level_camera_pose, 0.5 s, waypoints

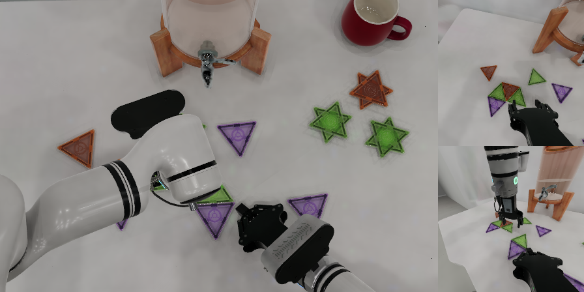R 39 890 129, -54 62 56, 74 4 67, 0. L -78 883 190, -14 98 17, 93 7 37, 62. Camera 928, 0 97 26, 100 0 0
R510722282446562556574504567000 L481721297486598517593507537062

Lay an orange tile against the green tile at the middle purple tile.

R548722304475588542591506541000 L445723312498598522600501504062
